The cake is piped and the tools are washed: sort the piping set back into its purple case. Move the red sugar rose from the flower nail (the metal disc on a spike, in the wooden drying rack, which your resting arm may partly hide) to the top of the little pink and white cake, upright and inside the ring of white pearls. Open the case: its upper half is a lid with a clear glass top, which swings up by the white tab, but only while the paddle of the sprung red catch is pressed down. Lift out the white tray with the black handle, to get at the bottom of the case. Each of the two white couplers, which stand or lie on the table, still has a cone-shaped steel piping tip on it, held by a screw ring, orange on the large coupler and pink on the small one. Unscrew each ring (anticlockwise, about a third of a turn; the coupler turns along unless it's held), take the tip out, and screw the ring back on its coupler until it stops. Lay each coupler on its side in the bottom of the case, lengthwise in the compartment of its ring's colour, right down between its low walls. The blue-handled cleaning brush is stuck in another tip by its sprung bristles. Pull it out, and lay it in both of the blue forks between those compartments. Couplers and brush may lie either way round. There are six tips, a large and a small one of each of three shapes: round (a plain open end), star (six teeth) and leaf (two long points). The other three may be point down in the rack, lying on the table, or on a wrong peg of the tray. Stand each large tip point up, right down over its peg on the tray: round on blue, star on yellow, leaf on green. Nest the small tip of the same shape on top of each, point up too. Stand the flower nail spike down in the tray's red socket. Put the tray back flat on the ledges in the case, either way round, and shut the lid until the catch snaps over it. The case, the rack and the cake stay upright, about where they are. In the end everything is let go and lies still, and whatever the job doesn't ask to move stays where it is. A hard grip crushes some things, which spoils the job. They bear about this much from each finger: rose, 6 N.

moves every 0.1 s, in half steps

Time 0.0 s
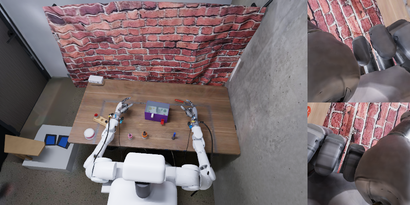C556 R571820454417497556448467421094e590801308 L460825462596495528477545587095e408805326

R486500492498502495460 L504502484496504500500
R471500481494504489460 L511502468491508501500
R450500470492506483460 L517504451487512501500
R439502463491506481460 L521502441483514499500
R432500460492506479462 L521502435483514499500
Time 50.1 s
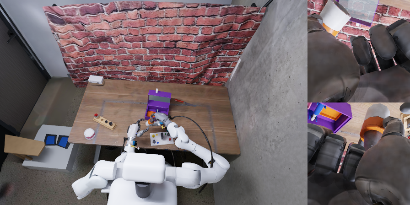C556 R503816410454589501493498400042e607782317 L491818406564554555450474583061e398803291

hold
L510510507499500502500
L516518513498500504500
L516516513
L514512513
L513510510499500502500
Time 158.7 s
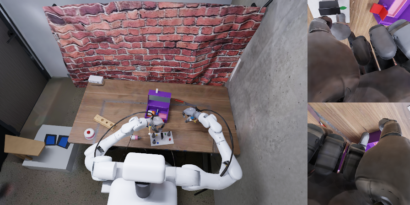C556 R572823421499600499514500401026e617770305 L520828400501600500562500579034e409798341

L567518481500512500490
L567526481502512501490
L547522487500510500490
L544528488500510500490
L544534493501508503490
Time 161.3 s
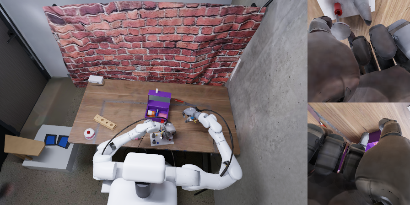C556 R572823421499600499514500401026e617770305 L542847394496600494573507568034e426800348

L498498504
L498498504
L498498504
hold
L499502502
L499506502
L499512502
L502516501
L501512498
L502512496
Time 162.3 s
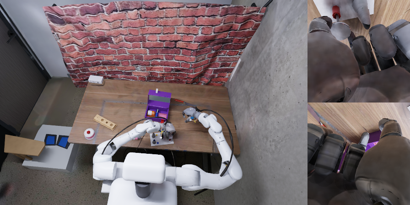C556 R572823421499600499514500401026e617770305 L541849395496600494573507568034e427800349

L502514496
L500516496
L500516496
L502518496
L500516496
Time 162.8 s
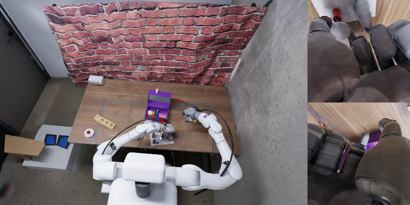C556 R572823421499600499514500401026e617770305 L541852395496600494573507568034e427800348

L500510496
L502504496
L502504496
L502504496
L502502496
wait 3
L501500498500500500525
L501500498500500500525
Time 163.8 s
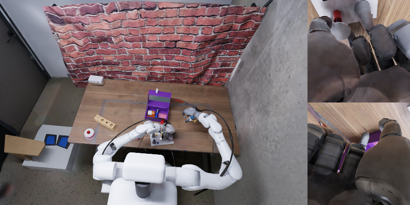C556 R572823421499600499514500401026e617770305 L541853395496600494573507568034e427801348

L501500498500500500520
hold
hold
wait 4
L497472501
L496442500
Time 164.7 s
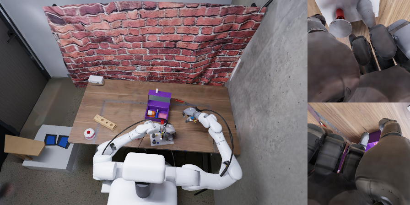C556 R572823421499600499514500401026e617770305 L541850394496600493573508567052e426801347

L475440507504492502500
L453452513507484505500
L439470505506480507500
L440476498506482507500
L437480499506482507500
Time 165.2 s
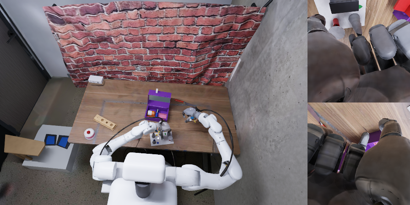C556 R572823421499600499514500401026e617770305 L529841395491600497563508577052e419801344

L436482501506480507500
L434484502505480509500
L435486501505482509500
L434490502508482508500
L433494500508480508500
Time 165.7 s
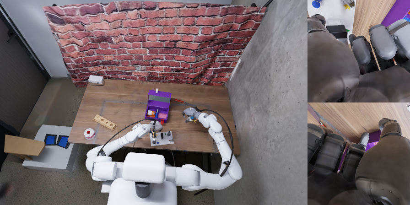C556 R572823421499600499514500401026e617770305 L512838396483599501548507588052e410801337

L434498498505480509500
L435498499503482508500e463486484
L434500502505482509500e461484485
L432502502507482509500
L436508497505482509500
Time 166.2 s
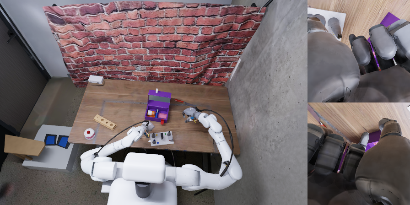C556 R572823421499600499514500401026e617770305 L495838397475597502531506595052e402799332

L434514498505480509500
L432518502505478509500
L429522498505478509500
L447518497503486508500e478490484
L449522498501486507500e480490485
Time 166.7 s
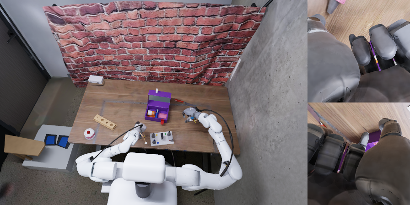C556 R572823421499600499514500401026e617770305 L480842397468595502515503599052e396798325

L445524501503484508500
L446528499503484508500
L455526498503486508500
L473516497502492505500
L482520497
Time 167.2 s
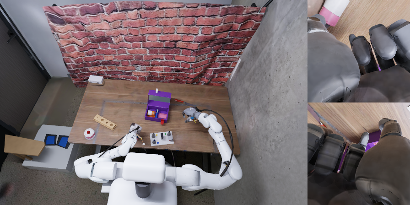C556 R572823421499600499514500401026e617770305 L471846397464593502504500600052e394798321

L485522500500498500500
L483522499
L487516501
L486514503499498502500
L488514503
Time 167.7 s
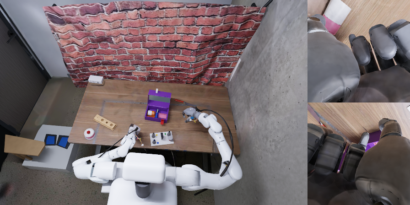C556 R572823421499600499514500401026e617770305 L468851397464593501503500600052e393797319

L488514502501498503500
L488514502
L494510500
L496506500
L496502500
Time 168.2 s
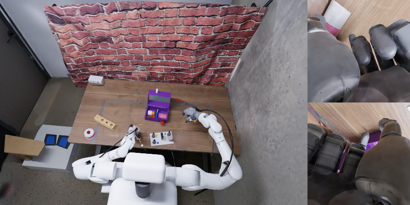C556 R572823421499600499514500401026e617770305 L466853397463593501502499600052e393797318

hold
hold
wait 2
L494514500500498500500
L487524499
L486524496498496499500
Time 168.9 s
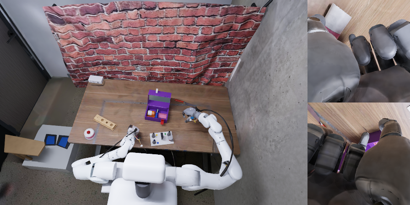C556 R572823421499600499514500401026e617770305 L465855397463593501501500600052e392797317

L488520497
L493518501
L491516501
L491514501
L491514501
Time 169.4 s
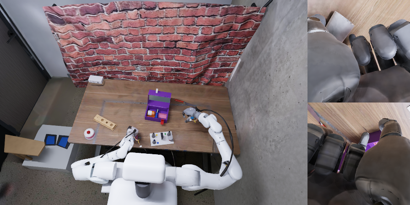C556 R572823421499600499514500401026e617770305 L463859397463593500501500600053e392796316

L493516501
L494512500
L496506498
hold
hold
hold
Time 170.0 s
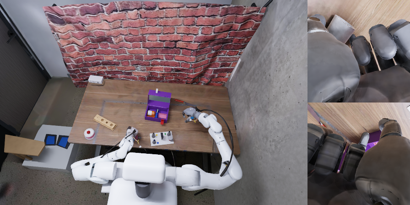C556 R572823421499600499514500401026e617770305 L462861397463593500500500600053e391796315

L500500500500500500460
L500500500500500500460
L500500500500500500469
L500500500500500500470
L500500500500500500470
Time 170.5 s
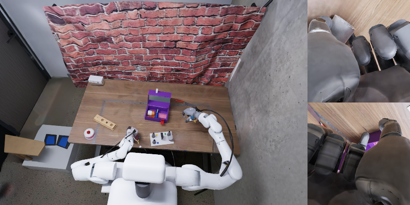C556 R572823421499600499514500401026e617770305 L462861397463593500500500600034e391796315

hold
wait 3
R484498497499502502528 L499482502
R466494494500504506528 L499462502
R446490490500504511515 L482452507506498492490
R437488489499506513500 L464452513512496481490
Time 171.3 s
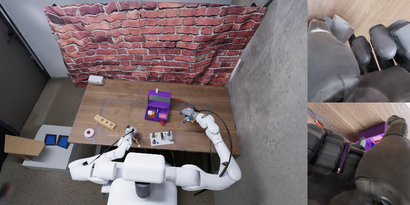C556 R565822420494600499511500401053e616773304 L460855397467595501499499600034e387792315

R433488489499506513500 L447468512515492476490
R432488486501504513500 L447476512516490472490
R432488486500504515500 L469474517519490471490
R432488486498504514500 L493466521519490471490
R434488487499506513500 L525464524517490470490
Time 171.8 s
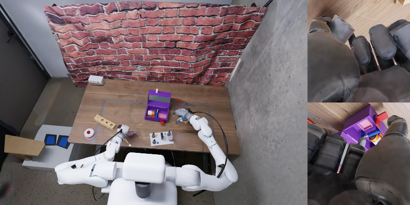C556 R549819417482598499505500400053e613779303 L454849401492599513489486598034e377780306

R432490486499504513500 L541462526517490470490
R432488486499504513500 L553464523515492469490
R432490486498504514500 L552466520514492471490
R431486488501504513500 L552466522514492471490
R433488489501506513500 L552468520514492471490
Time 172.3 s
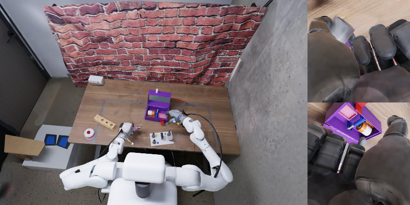C556 R533817414470596499500499400053e608785304 L466841407516595527477477595034e383789300

R427486487500506515500 L549472518514492473490
R424486485498504514500 L550478515511492474490
R438488487500502511500 L537486509508494482490
R439490489500504511500 L538488507508496482490
R433492489500506515500 L544486510510496481490
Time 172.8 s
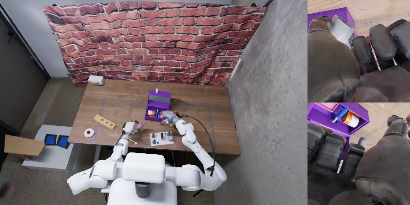C556 R518814412460592501495499400053e602792305 L477836410532587537467474591034e393799296

R420492484500504515500 L550488506509494478490
R442510488499502508500 L555492504510494476490
R460524492 L557492504513494475490
R477528499 L549496501509494478490
R487518499 L529500499505496489490
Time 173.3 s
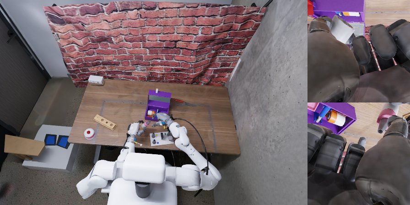C556 R507817410455589501493498400053e597797306 L488834411545576546457474586034e404807291

R496506500 L524498499504498491490
L525496502507498490490
L528496501505498489490
L522498500503498493490
L519494501505498493490
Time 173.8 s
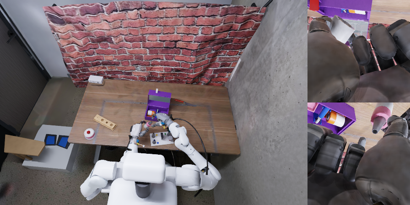C556 R507818410455589501493498400053e596797306 L493834411549571550453474584034e409809290

L518494503505498493490
L518494503503500493490
L518494503503500493490
L514494504504498495490
L508496501
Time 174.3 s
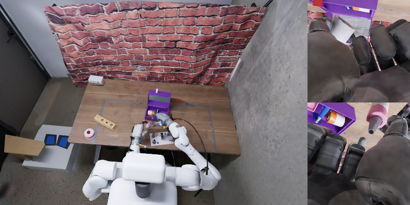C556 R506818410455589501493498400053e596797306 L497834411552568552450474583034e413811289

L504494502
L503494503
L503494503
L503494503
L502494501
hold
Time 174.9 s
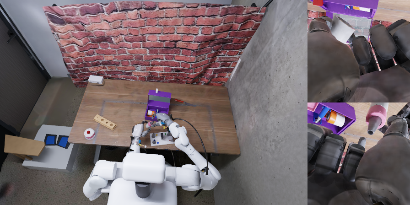C556 R506818410455589501493498400053e596797306 L497834411552567553450474583034e413811289

hold
hold
hold
R493514501500500504500
R487524501502500505500
R489530495
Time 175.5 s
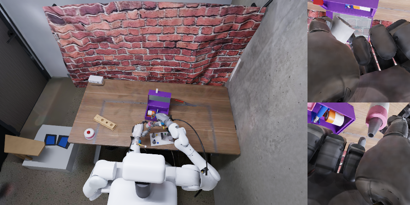C556 R505820411453588502493499400053e595798305 L497833411552567553450474583034e413811289

R490524493499500502500
R493520497
R491518496
R493518497
R493516497
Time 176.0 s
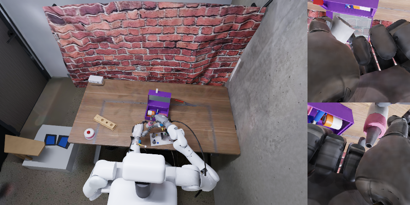C556 R503824411452588503493499400053e594800304 L497833411552567553450474583034e413811289

R493516497
R493512497
R494508498
R498504499
hold
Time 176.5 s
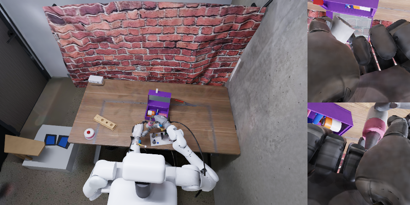C556 R502826410453588502493499400053e593800304 L497833411552567553450474583034e413811289

hold
R501500498499500502460
R501500498499500502460
R501500498500500500469
R500500500500500500469
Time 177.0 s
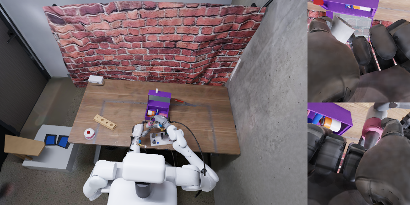C556 R502826410452588502493499400034e593800303 L497833411552567553450474583034e413811289

R500500500500500500469
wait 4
R500500500504492495490 L502502501495508496490
R501500503508484491490 L502502501492516492490
R500498504514476488490 L501498503493524491490
R500496504517472485490 L500496504492526488490
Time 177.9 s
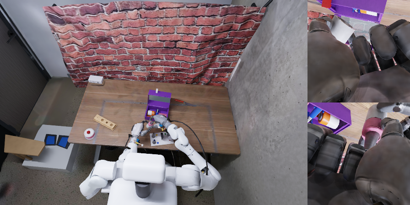C556 R503826410457590502503504400034e596798305 L498834411560566544458480588034e408809291

R501496503517470485490 L498498504491528490490
R500494504518468488490 L498496506494530493490
R502496505518468488490 L497498507494532493490
R502498505516468487490 L499498508495532491490
R501496507514468487490 L499500508497530492490
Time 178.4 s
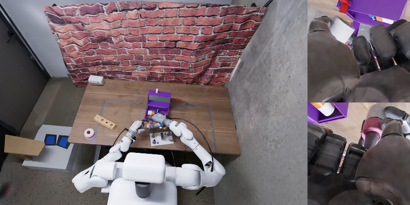C556 R503826411468594506535518408034e602790313 L498834411576562518484491598034e397802301

R501496507514468487490 L499500508496530494490
R502498505514468487490 L500500506496532494490
R502498505514468487490 L499500508496532494490
R501498507513468486490 L499502508497532492490
R501498507511468485490 L499502508499530493490
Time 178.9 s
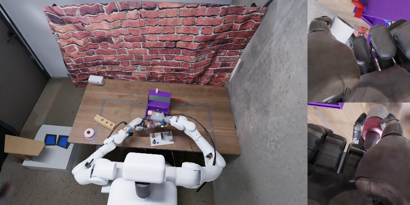C556 R503825411477597509562522425034e602785324 L499834412582557493513495599034e395800314

R503498508511468485490 L499502508498530495490
R505498509511468483490 L501502507498532495490
R505498509511468483490 L502502510499532493490
R504498510509468484490 L502502510499532493490
R504500510507468483490 L502504510500532494490
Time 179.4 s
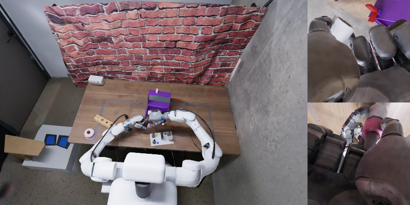C556 R503824411486598512584518449034e598779337 L499834412580551468540495591034e403800331

R504500510510468482490 L502504510500530496490
R505500509507482490490 L501504509501518498490
R506500507502496496490 L500504506
R503502503
R503502503
